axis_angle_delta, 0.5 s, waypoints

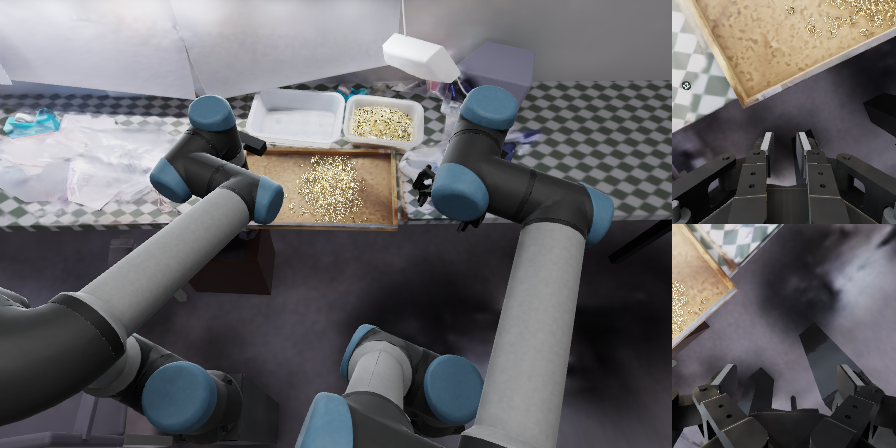R 321 -255 307, -3 1 -100, -66 -75 2, 85. L 436 182 193, -1 0 -100, -47 -88 0, 21. Camera -89 -20 1018, 48 -2 -88, -3 -100 1

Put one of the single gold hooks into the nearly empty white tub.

right position: 0.0 0.0 0.0
left position: 2.9 -2.8 -6.5; rotation: 0.01 -0.03 1.00 6.3; gripper: 2.1
